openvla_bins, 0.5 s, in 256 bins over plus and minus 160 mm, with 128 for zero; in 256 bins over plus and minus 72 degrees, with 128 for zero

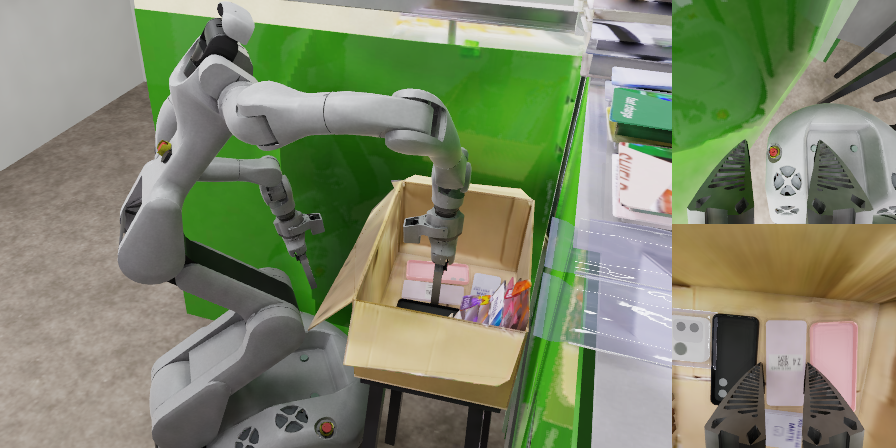R 255 168 1653, -1 83 56, 19 -55 81, 73. L -85 157 2064, 25 76 59, 24 55 -80, 119. Base. Camera 1037, 0 -83 -56

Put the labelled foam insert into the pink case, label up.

130 127 129 128 128 128 155 128 128 128 128 128 128 252 128 128 128
